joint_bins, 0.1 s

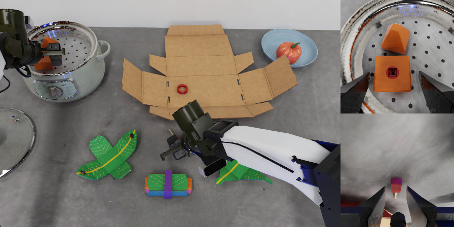R joints 37 109 68 -17 5 -172, 371 -30 25, 43 26 -87, -51 86 1, 28. L joints 6 126 111 -34 0 1, 585 363 126, 64 6 -77, 10 -100 0, 67. Camera 1 9 689, 57 -1 -82, -1 -100 1

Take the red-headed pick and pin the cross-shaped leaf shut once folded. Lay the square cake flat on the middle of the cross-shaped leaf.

128 130 128 129 128 128 80 128 128 128 128 128 128 196
